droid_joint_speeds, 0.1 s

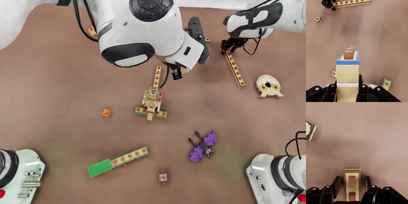R joints 18 40 -12 -105 13 143 -14, 642 -448 13, 1 0 -100, 23 -97 0, 53. L joints -34 17 -31 -107 25 142 -1, 352 -95 276, 27 -29 -92, -95 -22 -21, 32. Camera 5 1 790, 37 -2 -93, 2 -100 3

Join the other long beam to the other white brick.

[-0.03, 0.00, 0.01, 0.00, 0.05, -0.01, -0.01, 0.85, 0.00, 0.00, 0.00, 0.00, 0.00, 0.00, 0.00, 1.00]
